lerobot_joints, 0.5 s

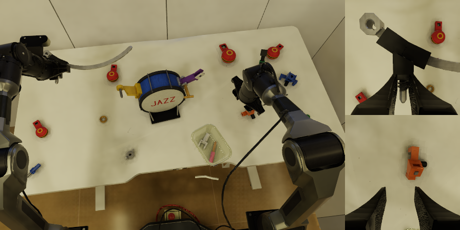R joints 7 107 -77 -10 57 72, 390 -288 95, 17 -12 -98, -87 -48 -9, 40. L joints 3 110 -105 -6 64 6, 481 323 198, 39 -6 -92, -5 -100 5, 15. Camera -7 -15 868, 43 -3 -90, -7 -100 -1
{"right_j1.pos": 7.3, "right_j2.pos": 107.2, "right_j3.pos": -77.0, "right_j4.pos": -10.1, "right_j5.pos": 56.6, "right_j6.pos": 71.8, "right_grip.pos": 41, "left_j1.pos": 3.1, "left_j2.pos": 110.2, "left_j3.pos": -105.0, "left_j4.pos": -5.9, "left_j5.pos": 64.4, "left_j6.pos": 6.3, "left_grip.pos": 15}

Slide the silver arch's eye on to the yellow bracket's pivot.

{"right_j1.pos": 9.7, "right_j2.pos": 99.2, "right_j3.pos": -74.6, "right_j4.pos": -1.9, "right_j5.pos": 52.6, "right_j6.pos": 60.5, "right_grip.pos": 41, "left_j1.pos": 0.2, "left_j2.pos": 107.7, "left_j3.pos": -112.2, "left_j4.pos": -11.4, "left_j5.pos": 66.4, "left_j6.pos": 9.7, "left_grip.pos": 0}
